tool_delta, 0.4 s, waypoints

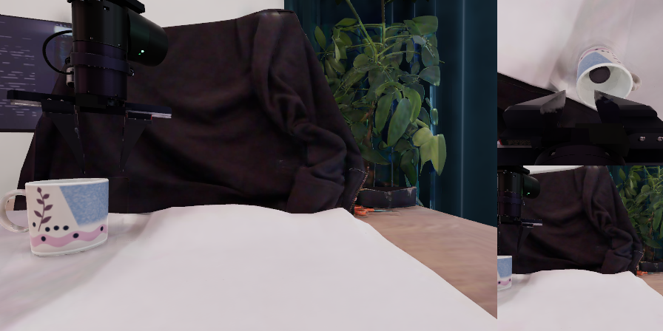R -191 3 323, -11 98 16, -85 -1 -53, 39. Camera 105, 0 2 100, 100 2 0

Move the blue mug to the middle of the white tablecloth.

R502499501500501501501
